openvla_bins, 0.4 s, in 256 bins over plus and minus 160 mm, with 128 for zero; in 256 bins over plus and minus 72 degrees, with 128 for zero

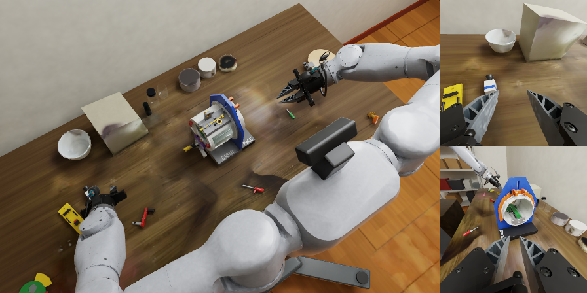R 206 -161 1130, -85 42 31, -29 -87 40, 16. L -378 152 1093, -30 -30 90, 89 -44 14, 50. Camera 1134, 0 -42 -91

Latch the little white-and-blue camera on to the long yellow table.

128 128 128 128 128 128 51 91 142 146 124 115 108 157
